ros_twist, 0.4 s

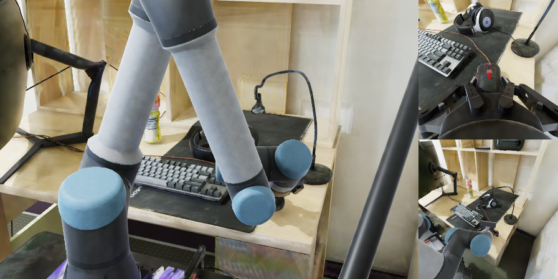R 442 -225 49, 65 31 -70, 43 -90 0, 60. Camera -620 -460 660, 86 33 -39, 36 -93 0

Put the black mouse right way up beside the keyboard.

twist: {linear: {x: 0.000, y: 0.051, z: -0.011}, angular: {x: -0.01, y: 0.00, z: -0.30}}
gripper: {position: 0.020}
